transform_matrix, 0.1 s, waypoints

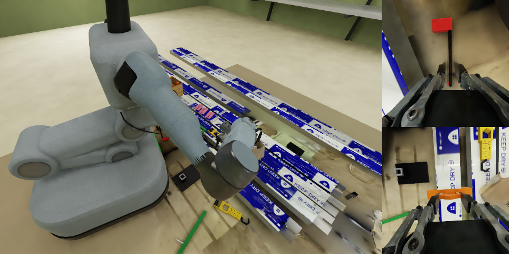R 346 -235 182, -2 25 -97, 97 24 4, 50. L 115 264 18, 7 -33 -94, -99 10 -11, 21. Camera -43 -671 973, 29 64 -71, 91 -41 0
right matrix: -0.240 0.970 -0.019 0.346 0.939 0.237 0.250 -0.235 0.247 0.042 -0.968 0.182; gripper: 0.050
left matrix: -0.129 -0.989 0.068 0.115 -0.938 0.099 -0.331 0.264 0.321 -0.106 -0.941 0.018; gripper: 0.021

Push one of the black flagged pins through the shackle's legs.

right matrix: -0.235 0.972 -0.025 0.352 0.940 0.234 0.247 -0.236 0.245 0.035 -0.969 0.167; gripper: 0.032
left matrix: -0.139 -0.988 0.065 0.114 -0.936 0.110 -0.333 0.263 0.322 -0.108 -0.941 0.014; gripper: 0.017
